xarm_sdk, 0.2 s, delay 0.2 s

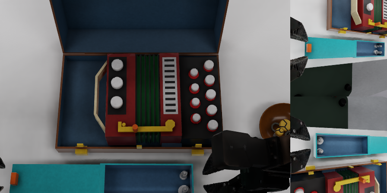R 303 -103 71, -1 50 -87, 100 2 0, 19. L 294 278 86, 2 -57 -82, -100 -3 0, 33. Camera 159 0 861, 36 2 -93, 3 -100 -1
right.set_servo_cartesian([302.9, -103.1, 71.4, -179.8, -29.9, 91.3])
right.set_gripper_position(173)
left.set_servo_cartesian([293.7, 278.3, 86.3, 179.9, -35.1, -88.0])
left.set_gripper_position(296)

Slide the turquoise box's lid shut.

right.set_servo_cartesian([303.7, -100.6, 66.2, -180.0, -29.9, 91.3])
right.set_gripper_position(171)
left.set_servo_cartesian([294.7, 276.3, 82.1, 180.0, -35.1, -88.0])
left.set_gripper_position(301)
